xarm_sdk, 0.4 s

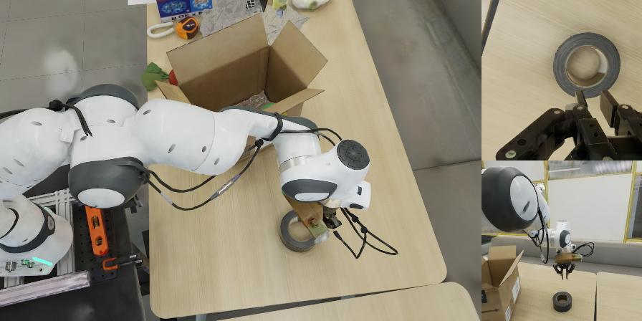R 722 -109 203, -5 -3 -100, -30 95 -1, 19. Camera 439 -392 1206, 11 44 -89, 97 -23 1
arm.set_servo_cartesian([721.9, -109.1, 202.6, -179.5, -3.4, -162.4])
arm.set_gripper_position(193)

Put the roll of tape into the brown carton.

arm.set_servo_cartesian([732.4, -140.3, 106.7, -180.1, -2.5, -162.7])
arm.set_gripper_position(769)
